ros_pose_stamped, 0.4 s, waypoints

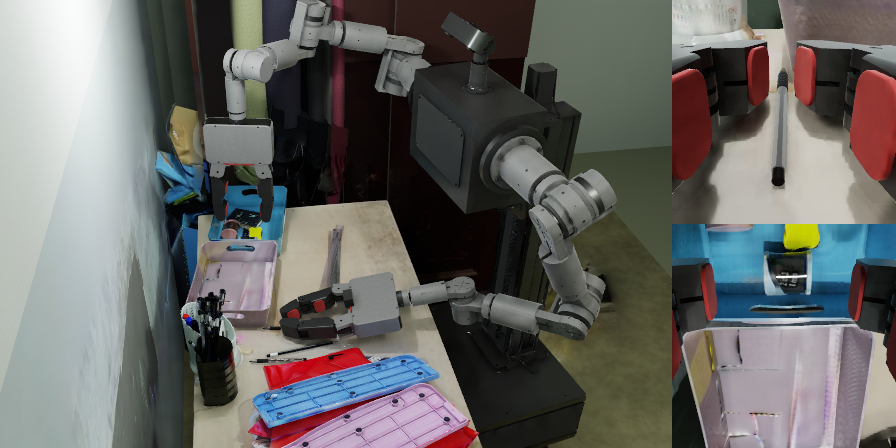R 524 -284 126, 0 0 -100, -92 38 0, 106. L 520 75 28, 93 -30 -20, -31 -95 -5, 29. Camera 874 1408 1261, -29 -77 -56, -94 35 0
right_pose: {position: {x: 0.5238, y: -0.2837, z: 0.1262}, orientation: {x: -0.555, y: 0.832, z: -0.002, w: 0.001}}
right_gripper: {position: 0.1060}
left_pose: {position: {x: 0.5200, y: 0.0745, z: 0.0277}, orientation: {x: 0.762, y: -0.138, z: 0.627, w: 0.080}}
left_gripper: {position: 0.0287}

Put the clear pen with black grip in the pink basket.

right_pose: {position: {x: 0.5239, y: -0.2838, z: 0.1262}, orientation: {x: -0.554, y: 0.832, z: -0.002, w: 0.001}}
right_gripper: {position: 0.1056}
left_pose: {position: {x: 0.5172, y: 0.0674, z: 0.0205}, orientation: {x: 0.764, y: -0.139, z: 0.625, w: 0.081}}
left_gripper: {position: 0.0404}
